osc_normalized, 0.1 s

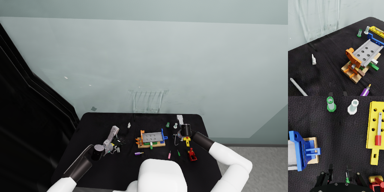R 517 -198 135, 36 5 -93, 7 -100 -2, 29. L 432 234 178, 66 -42 -62, -54 -84 0, 23. Camera -79 65 1197, 70 2 -71, 5 -100 3

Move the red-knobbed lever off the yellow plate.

[0.039, -0.082, -0.011, 0.004, 0.012, -0.002, 0.13, 0.000, 0.000, 0.000, 0.000, 0.000, 0.000, 0.32]
